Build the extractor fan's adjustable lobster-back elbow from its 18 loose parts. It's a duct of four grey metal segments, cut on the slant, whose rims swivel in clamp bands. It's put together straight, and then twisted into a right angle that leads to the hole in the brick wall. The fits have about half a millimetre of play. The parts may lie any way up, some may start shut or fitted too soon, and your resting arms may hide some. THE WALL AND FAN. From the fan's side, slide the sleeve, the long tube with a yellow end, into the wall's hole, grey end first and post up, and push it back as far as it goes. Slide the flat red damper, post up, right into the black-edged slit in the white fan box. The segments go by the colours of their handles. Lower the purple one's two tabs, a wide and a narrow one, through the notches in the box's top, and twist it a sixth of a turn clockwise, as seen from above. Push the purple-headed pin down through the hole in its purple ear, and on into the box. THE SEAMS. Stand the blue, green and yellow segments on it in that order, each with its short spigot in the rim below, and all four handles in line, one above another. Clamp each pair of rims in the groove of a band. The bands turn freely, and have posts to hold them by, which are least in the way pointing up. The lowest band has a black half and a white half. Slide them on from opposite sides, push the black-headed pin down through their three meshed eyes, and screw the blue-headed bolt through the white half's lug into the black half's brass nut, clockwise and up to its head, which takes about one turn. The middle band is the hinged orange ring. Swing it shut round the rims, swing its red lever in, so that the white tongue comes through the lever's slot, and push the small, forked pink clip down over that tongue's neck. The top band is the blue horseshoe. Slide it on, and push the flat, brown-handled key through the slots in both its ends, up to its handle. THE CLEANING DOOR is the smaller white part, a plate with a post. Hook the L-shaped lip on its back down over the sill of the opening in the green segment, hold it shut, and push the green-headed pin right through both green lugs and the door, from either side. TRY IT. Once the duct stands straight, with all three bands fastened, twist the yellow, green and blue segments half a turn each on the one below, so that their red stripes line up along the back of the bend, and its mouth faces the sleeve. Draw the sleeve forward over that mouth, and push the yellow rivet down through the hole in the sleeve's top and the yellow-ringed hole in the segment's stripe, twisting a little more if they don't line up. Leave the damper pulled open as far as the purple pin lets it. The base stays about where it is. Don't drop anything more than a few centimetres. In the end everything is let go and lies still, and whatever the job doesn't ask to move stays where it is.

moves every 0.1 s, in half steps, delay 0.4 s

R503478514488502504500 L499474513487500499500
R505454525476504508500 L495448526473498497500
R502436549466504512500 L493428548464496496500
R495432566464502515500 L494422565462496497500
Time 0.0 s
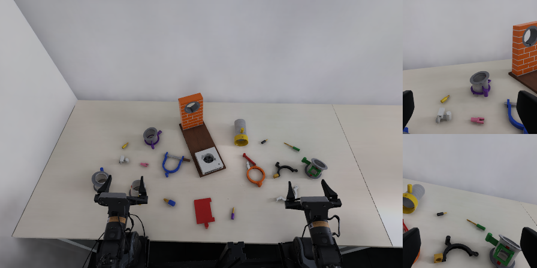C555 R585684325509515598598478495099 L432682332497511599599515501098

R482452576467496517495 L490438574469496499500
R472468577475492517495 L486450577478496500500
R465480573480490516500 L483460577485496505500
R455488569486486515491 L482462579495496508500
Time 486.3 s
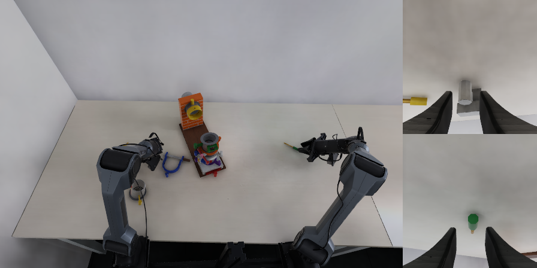C555 R613728385448575541438500421028 L415728372436574518468495405025

R486514503 L493508503
R489510502 L496504502
R490508501
R490508501
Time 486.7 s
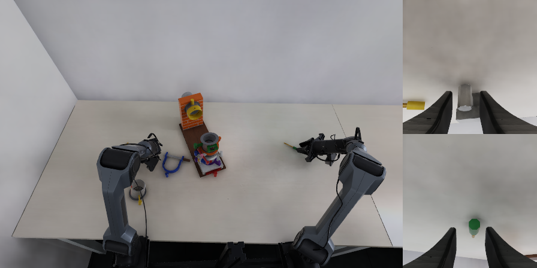C555 R612730386448575541438500421028 L413730373436574518468495405025

R492508502
R494506501
R494504501
hold
hold
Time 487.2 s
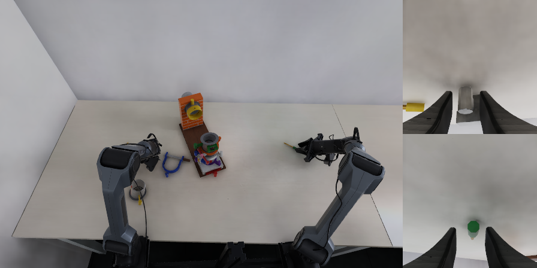C555 R611731386448575540439500421028 L413731373436575518468495405025

hold
hold
R502500501502500501473 L500500500500502500481
R502500501500500500473 L500500500500502500481
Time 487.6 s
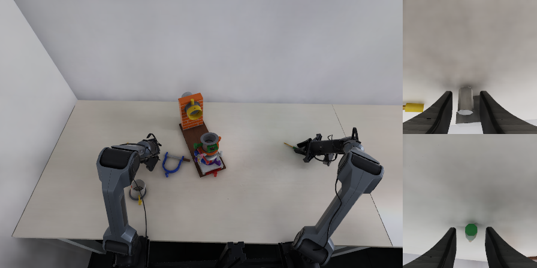C555 R610731386447575540440500420028 L413731373436575518468496405025

R500500500500498500486 L500500500500502500493
R500498500500500500491 L500498500500500500494
R500500500500500500491 L500498500500500500494
R500500500500500500491
hold
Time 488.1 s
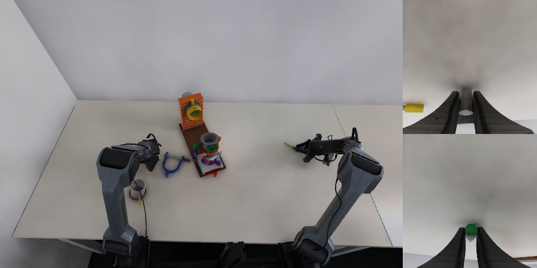C555 R610731386447575540440500420010 L413731373436575518468496405013

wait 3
R493466503501496498491 L509470501500502500490
R485434505502494497491 L518440502500504500490
R456414512511482490491 L550426499500516500490
R429406521519470486491 L582424498500524500490
R418418520521466483491 L596436495502530501490
R418432516520466484491 L592448490500528500490
R431442510519470486491 L578458486499524502490
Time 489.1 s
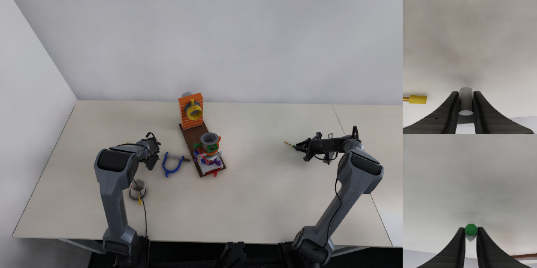C555 R607723388447575540444504418010 L417723373438575522463496407013

R435446505519472486491 L575462480499524502490
R434446503519472486491 L574462474499524502490
R435448501518474488491 L572464473499524502490
R432450499518474488491 L573464469499524502490
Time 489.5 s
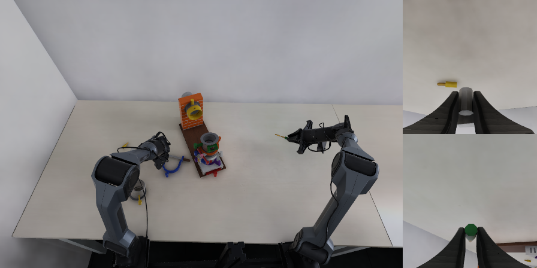C555 R593713392446575538460517410010 L432715373443575533448498415013

R429450495518474488491 L572464463499526502490
R433452493519474486491 L569466464497526501490
R434452491520474487491 L568466458497526501490
R434450488520474487491 L567466455497526501490
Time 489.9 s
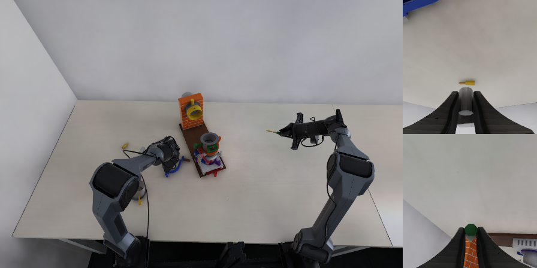C555 R581705393444574537475528407010 L444709369449575542436499423013

R437452488519476489491 L564468453497526501490
R436450485520476487491 L560468448497528501490
R435450482522476488491 L560468444497528501490
R437452480522476488491 L556470443497528501490
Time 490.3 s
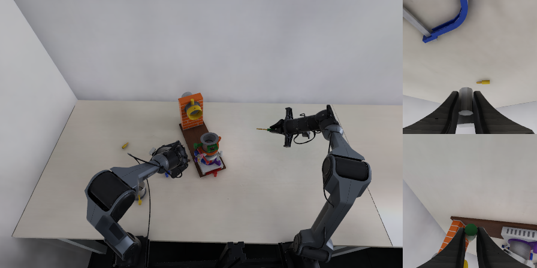C555 R569697391442573536490538408010 L456703363457576549425500434013

R436452478523476491491 L556472446497528501490
R437452476523476491491 L555474448496528500490
R438452474523476491491 L554476449494528501490
R438450471523476491491 L559478457493528500490
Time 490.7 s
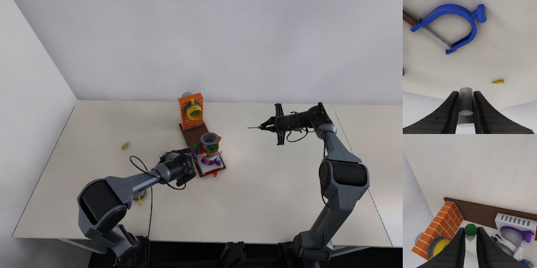C555 R559690389441572536503546411010 L465699356465576554416500446013

R438448467523476491491 L564478463493530500490
R441450466523476491491 L567476470494530498490
R442452465524476492491 L575476477494530498490
R444452461526476493491 L580478483491528499490
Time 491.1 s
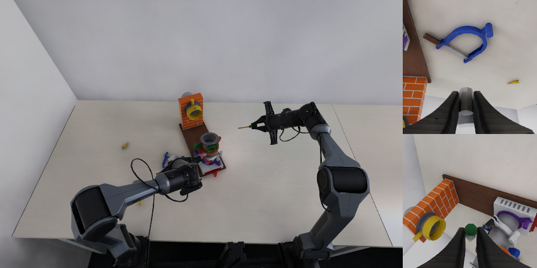C555 R547683385438570535517555418010 L474696349475578557408499461013

R447452461526476493491 L582482487491528499490
R446450458526476493491 L585490493490528501490
R446448455525476495491 L588492500492528502490
R448452455525478495491 L590494504493528500490
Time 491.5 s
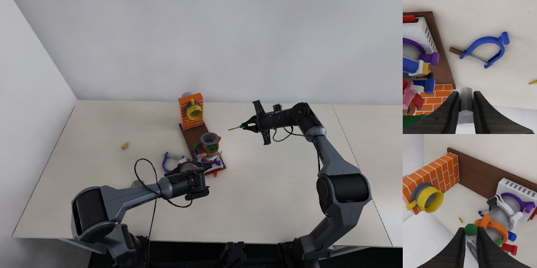C555 R536676380435568533530563429010 L486692345486580558403500477013

R460458459522480495491 L586494508494526498490
R470466466519484496491 L574494507495524497490
R479472474517488496491 L565496506495520497490
R484478477514492497491 L553496506495516497490
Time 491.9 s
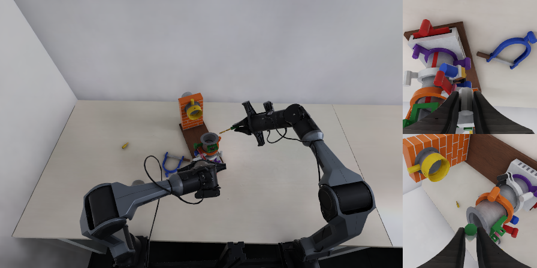C555 R525667371431565532541571443010 L500691346494583555400498492013

R491482485512494496491 L542496506497512498490
R497488491509496497491 L527496510499510497490
R502492497507498497491 L517496514499506497490
R504492500506500499491 L512496518
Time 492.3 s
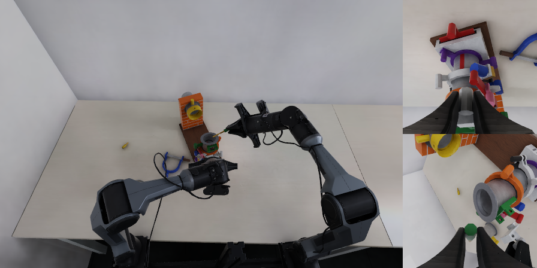C555 R521663367429564531545574451010 L508691347499585553400498502013

R504492500506500499491 L511498519
R504492500506500499491 L511498519499504497490
R504492500506500499491 L511498519
R503494499 L511496512
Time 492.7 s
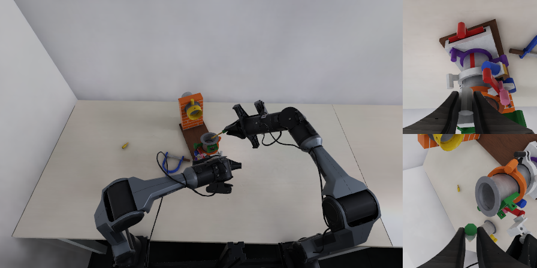C555 R520663366429564530547575452010 L510691349501585552400498505013

R503496499 L512496508
L512496503
L511496502
L511496502
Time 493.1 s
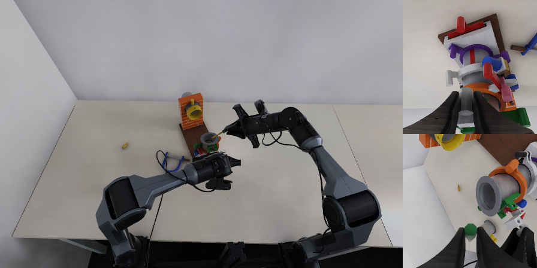C555 R520662366429563531547575454010 L510691351501585552400498506013

L511496502
L509498501
L506498502
L503500499
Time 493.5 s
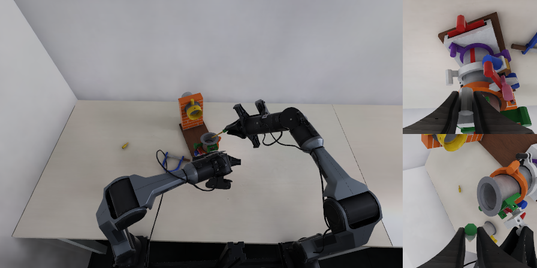C555 R520662366429563532547576454011 L510691351502585552400498506013

hold
hold
hold
L498500503
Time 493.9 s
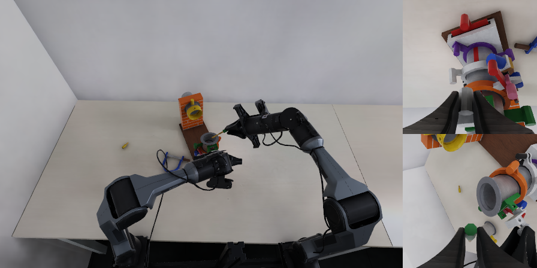C555 R520662366429563532547576454011 L511691352503585552400499507013

L497500508
L497502512
L497502512
L498500511
L497500508
L498500506
L498500503
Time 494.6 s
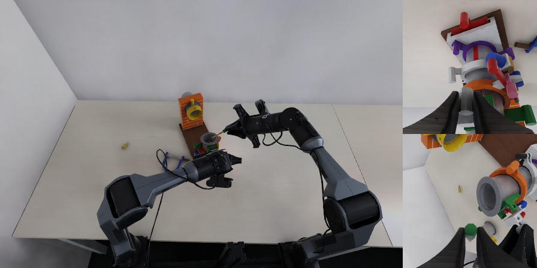C555 R520662366429563532547576454011 L511691353503585552400499507013

hold
L497500501
L496500502
L494500501
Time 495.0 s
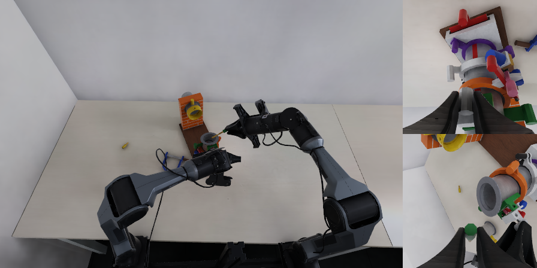C555 R520662366429563532547576454011 L510691354503585552400499507013

L494500501
L493500500
L492500502
L493500503
L493498503
L492498502
L492500502
L492500502
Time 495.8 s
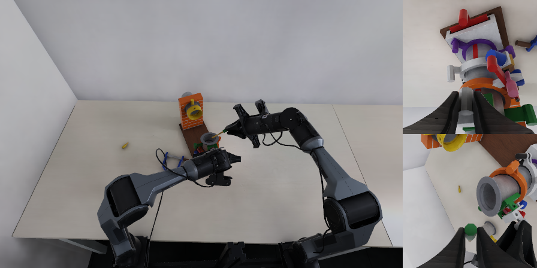C555 R520662366429563532547576454011 L511691354503585552400500507013

L492500502
L494498501
hold
hold
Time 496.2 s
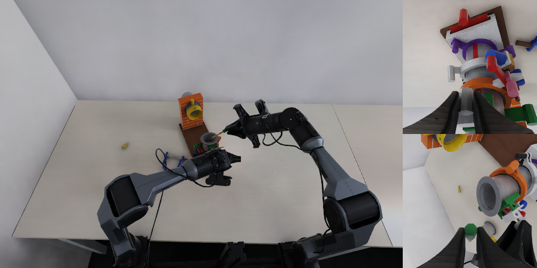C555 R520662366429563532547576454011 L510691354504585552400500507013

hold
hold
hold
hold
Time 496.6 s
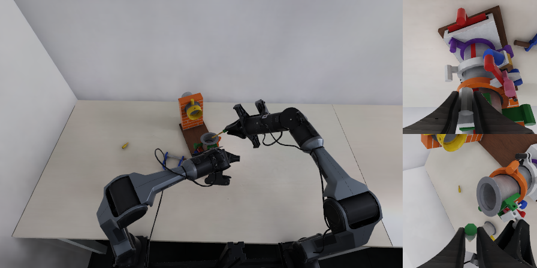C555 R520662366429563532547576454011 L510691355503585552400500507013

L500500500500496500490
L502500501500494500490
L503500502500490500490
L503498502500488500490
L503500502502488501490
L504502500501488503490
L504502500499488502490
L506504499499488502490
L504504500499492502490
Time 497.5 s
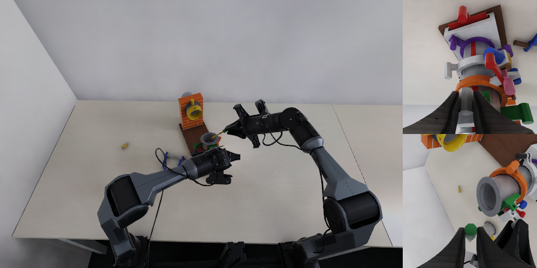C555 R520662366429563532547576454011 L510690355502585552400501502013

L504504500
L504502500
L504504500
L503504502
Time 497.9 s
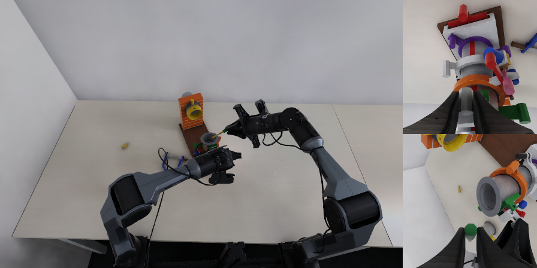C555 R520662366429563532547576454011 L510690355498585552400500496013

L503504502
L502504504
L502504504
L503504507
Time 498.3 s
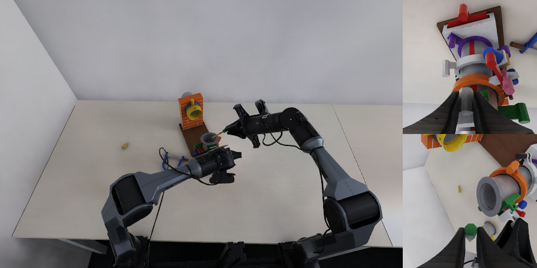C555 R520662366429563532547576454011 L510690356498585552400500496013

L502504508
L502504508
L502502508
L503502509
L503504509
L502504508
L503504507
L504504505
L504504505
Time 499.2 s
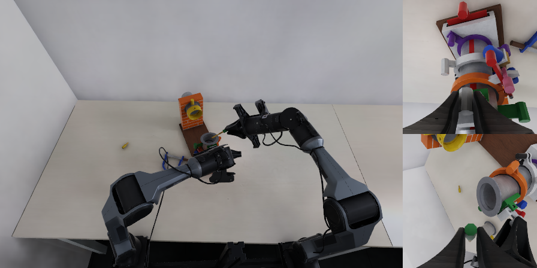C555 R520662366429563532547576454011 L510690356497585552400500495013

L505504503
L505504503
L503504502
hold
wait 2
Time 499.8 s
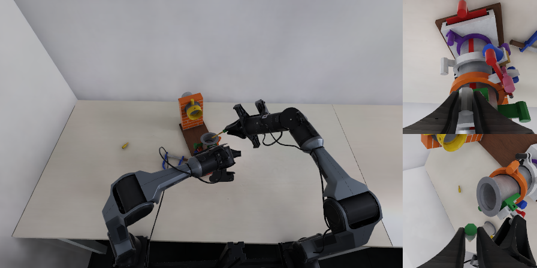C555 R520662366429563532547576454011 L510690357497585552400500495013

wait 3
L499502502
L499504502
L499504502
L499506502
L499506502
L499508502
L499510502
L499510502
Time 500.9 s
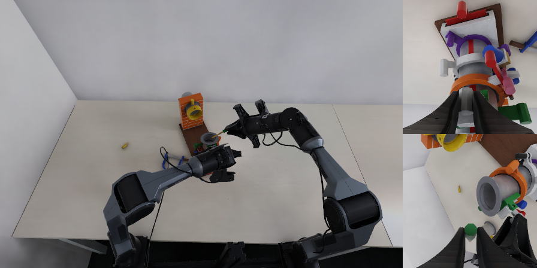C555 R520662366429563532547576454011 L510691357496585552400499495013

L499512502
L499510502
L500508500
L500508500
L499506502
L499504502
L497504501
L497504501
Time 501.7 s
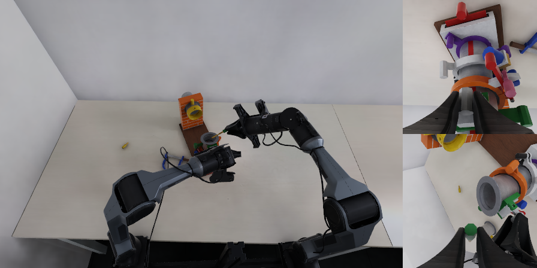C555 R520662366429563532547576454011 L510692357497586552400499495013

L498504499
hold
L499504502
R510528507492500505491 L500504500
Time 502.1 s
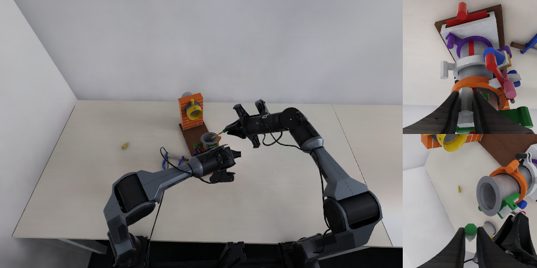C555 R520662366429563532547576454011 L510692357497585552400499495013

R521554511483500508491 L498502499
R518550512486502507491
R523560512481502511491
R526568512477502516491
R532574513475502520491
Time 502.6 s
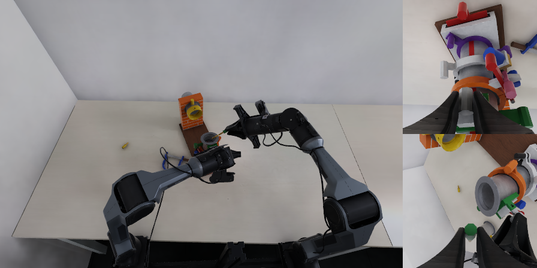C555 R522666367428563530546575452011 L510692357497585552400500495013

R533570512479504522491
R528556509481506521491
R523542505485506519491
R518532505488504518491
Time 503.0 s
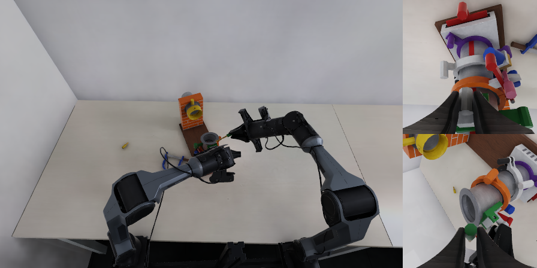C555 R526675369426561527540573445011 L510692357497585552400500495013

R516526505490502515491
R512522503491502513491
R503518499492502512491
R493516496492502512491
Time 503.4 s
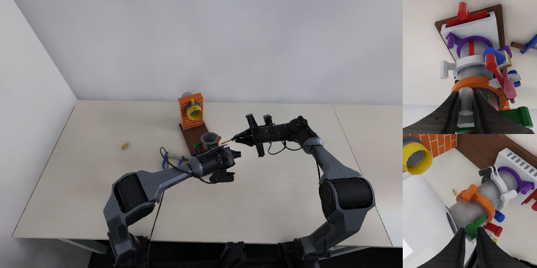C555 R531683370421556525532572438011 L510692357497585552400500495013

R489514495492502512491
R488516497493504510491
R486516496493504510491
R489512498493502507491
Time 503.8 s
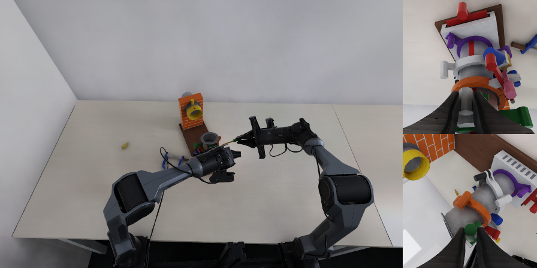C555 R532686370419553525527572436011 L510692357497585552400500495013

R493508500494500506491
R494504501
R494504501
R494502501
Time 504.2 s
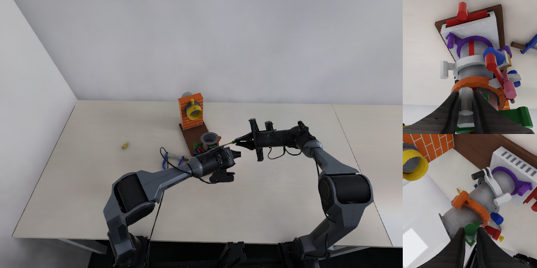C555 R531688369418551526523571434011 L510692357497585552400500495013

R494502501
R496500500
R497498501
R497496501
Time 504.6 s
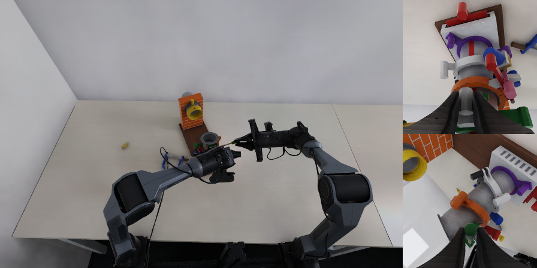C555 R531688370418551526523571433011 L510692357497585552400500495013

R498498499
hold
hold
hold
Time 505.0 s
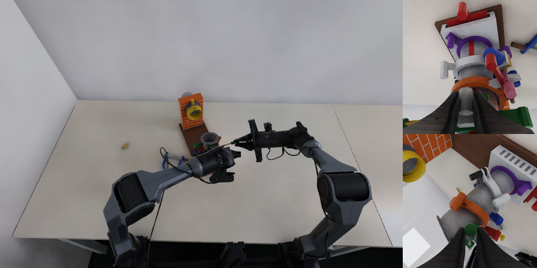C555 R531689370417550525523570432011 L510692357497585552400500495013

hold
R496498500
R492498497
R489498498
R489498498
R491498499
R493498500
R494500501
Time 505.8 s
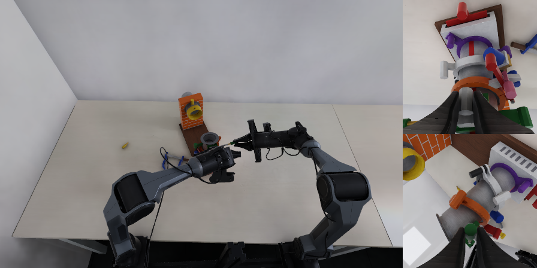C555 R529688369417550524523570432011 L510692357497585552400500495013

R496500500
R496500500
R496500500
R497500498
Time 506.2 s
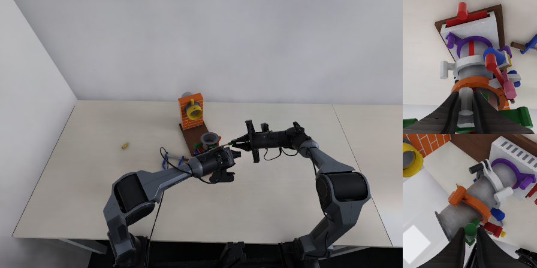C555 R528688369416550523523570432011 L510692357497585552400500495013

R495500497
R492500497
R489500495
R491500496
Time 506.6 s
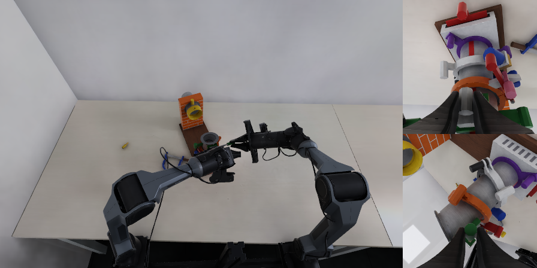C555 R526688368416550523523570432011 L510692357497585552400499495013

R491500496
R491500496
R492500497
R489500495
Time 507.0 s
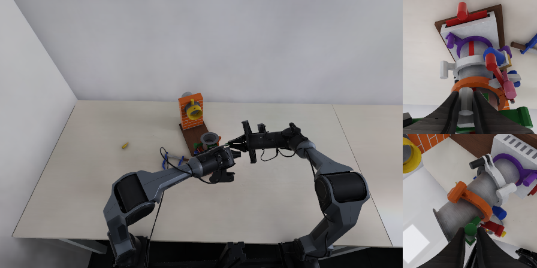C555 R524688368416550523523570433011 L510692357497585552400500495013

R484500495
R487500494
R489500495
R491500496
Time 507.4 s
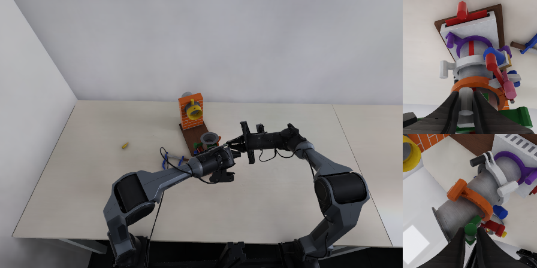C555 R523688367417550523523570433011 L510692357497585552400500495013

R491500496
R489500495
R489500495
R500500500500500500491
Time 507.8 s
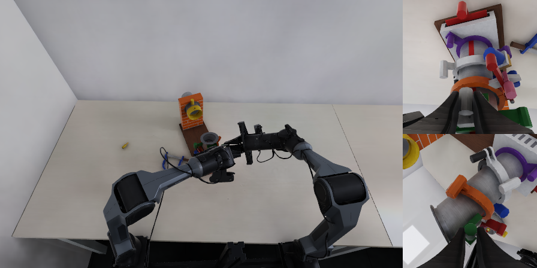C555 R521688367417550524523570433011 L510692357497585552400500494013

hold
hold
hold
R493500496
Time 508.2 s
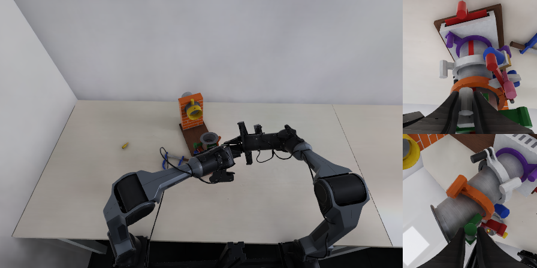C555 R521688367417550524523570433011 L510692357497585552400500494013

R488498492
R487498491499498502491
R483500489
R482498488
R477498488
R475500486
R472500484
R469500485 L504502498
R470500483 L504502498
R500500500500500500491 L504502498
L506502499
R504498500 L503502499
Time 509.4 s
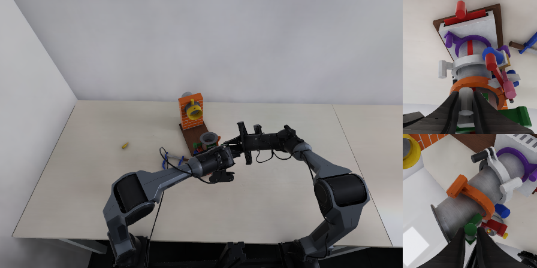C555 R521688367417551525523571433011 L509692357496585552400499494013

hold
hold
R503498499500502500491
R501498498
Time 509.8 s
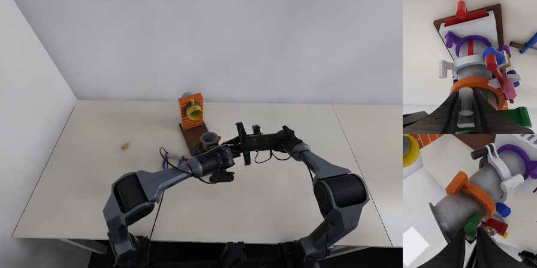C555 R519688366417551524523570433011 L510692357497585552400499494013

R501500498500504500491
R498500499
R495500497
R492498497
R492498497
R491500496501500498491
R489498498
R488498497
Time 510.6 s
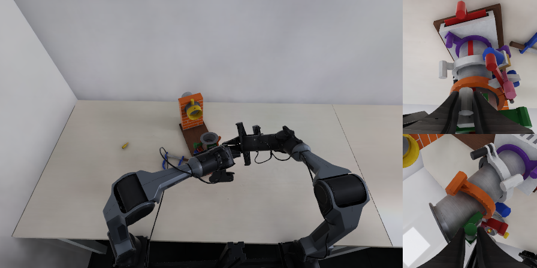C555 R519688366417550525522570432011 L510692357497585552400499495013

R488498497
R488498497
R489498498
R492498497
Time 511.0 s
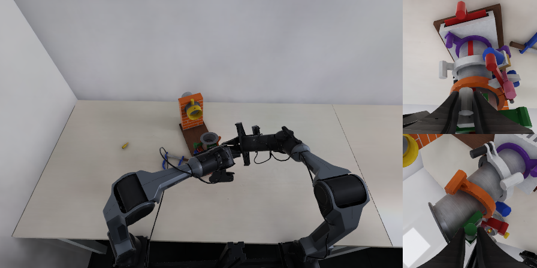C555 R518688366417551525522570432011 L510692357497585552400499495013

R496498500
R496498500
R496498500
hold
